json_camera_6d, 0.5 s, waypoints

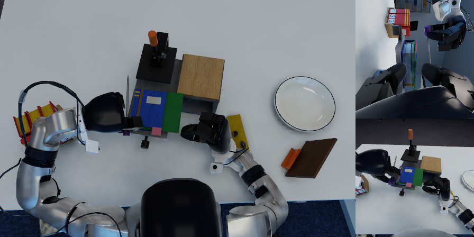R 17 30 758, -97 -22 6, 2 -34 -94, 23, tips -13 69 129, -13 99 126, -49 43 59. L -125 20 720, 25 21 94, 97 -8 -24, 14, tips 5 71 124, 7 92 131, 46 40 57. Camera 849, 0 -36 -93
{"right": {"position": [0.017, 0.030, 0.758], "rotation": [-0.228, 0.914, -0.336, 0.021, -0.340, -0.940], "gripper": 0.023, "thumb": [-0.013, 0.069, 0.129], "index": [-0.013, 0.099, 0.126], "middle": [-0.049, 0.043, 0.059]}, "left": {"position": [-0.125, 0.020, 0.720], "rotation": [-0.028, -0.974, 0.224, 0.967, -0.083, -0.242], "gripper": 0.014, "thumb": [0.005, 0.071, 0.124], "index": [0.007, 0.092, 0.131], "middle": [0.046, 0.040, 0.057]}}

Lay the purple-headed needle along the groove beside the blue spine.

{"right": {"position": [0.017, 0.030, 0.758], "rotation": [-0.228, 0.914, -0.336, 0.022, -0.340, -0.940], "gripper": 0.028, "thumb": [-0.013, 0.069, 0.128], "index": [-0.013, 0.099, 0.126], "middle": [-0.049, 0.043, 0.059]}, "left": {"position": [-0.111, 0.031, 0.723], "rotation": [0.084, -0.940, 0.329, 0.936, -0.039, -0.351], "gripper": 0.000, "thumb": [0.005, 0.071, 0.124], "index": [0.007, 0.092, 0.131], "middle": [0.046, 0.040, 0.057]}}
